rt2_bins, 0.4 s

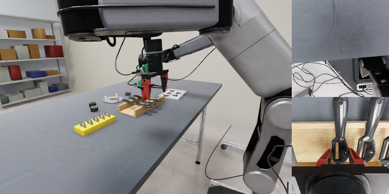R 384 -51 54, -1 -1 -100, 10 100 -1, 35. L 179 223 184, -8 -5 -100, -16 -98 7, 98. Camera -85 760 353, 48 -82 -30, -86 -51 0

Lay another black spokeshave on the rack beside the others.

0 128 128 128 128 128 128 193 128 128 128 128 128 128 0
